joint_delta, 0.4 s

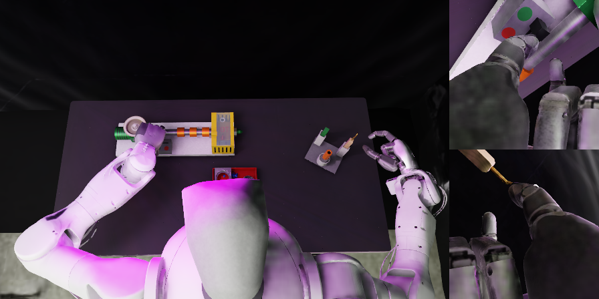R joints -8 -48 110 79 -84 16 23, 433 -470 178, 52 72 -45, -82 58 -2, 29, tips -50 -74 200, -47 -112 199, -28 -77 98, -6 -78 91, 12 -85 82. L joints 55 -62 21 106 -129 19 -25, 494 242 107, 29 18 -94, 96 -8 28, 24, tips -46 80 195, -45 111 195, -26 79 99, -6 81 93, 13 86 83. Camera 22 17 1262, 35 -1 -94, -3 -100 0

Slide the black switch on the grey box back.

R500500500500500500500501t500500500i500500500l500500500 L505473512551522527485502t500501500i500499500m500500500r500500500l500500500
